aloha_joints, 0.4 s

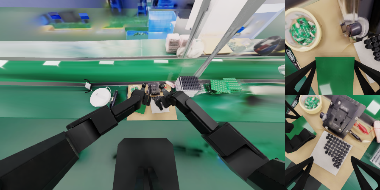R joints -10 21 34 -94 -23 3 63, 494 -110 73, 36 27 -89, 59 -81 -1, 100. L joints 25 -10 -60 75 31 35 -64, 523 39 22, 28 -5 -96, -29 -96 -3, 97. Torso joints 20. Base. Camera 216 27 632, 50 0 -87, 0 -100 0
[0.434, -0.182, -1.041, 1.317, 0.543, 0.610, -1.114, 0.97, -0.167, 0.368, 0.595, -1.635, -0.403, 0.050, 1.101, 1.00, 0.020, 0.000, 0.000, 0.000]

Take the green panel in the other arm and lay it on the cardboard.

[0.434, -0.182, -1.041, 1.317, 0.543, 0.610, -1.114, 0.80, -0.279, 0.477, 0.838, -1.657, -0.541, -0.134, 1.021, 1.00, 0.020, 0.000, 0.000, 0.000]
